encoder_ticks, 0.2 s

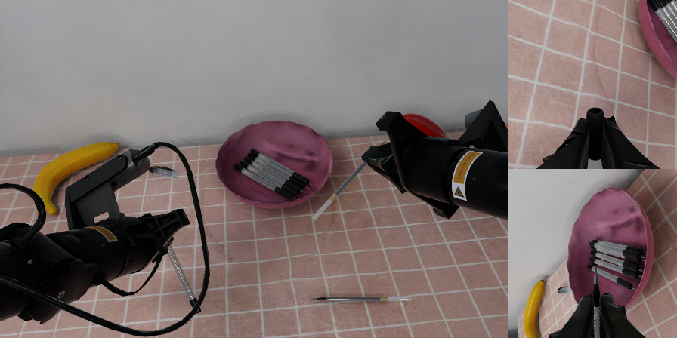R joints 23 89 -47 -32 -11 96, 400 -106 185, 76 43 -49, -21 -55 -81, 4. L joints -19 87 -37 18 -1 -59, 351 173 108, 66 -22 -72, 18 -88 44, 8. Camera 22 23 557, 70 4 -71, -1 -100 -7
2307,3063,1518,1685,1924,3139,4,1832,3041,1628,2247,2037,1376,8

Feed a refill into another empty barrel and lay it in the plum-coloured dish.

2265,3062,1498,1634,1787,3075,0,1798,3039,1616,2242,1934,1486,0
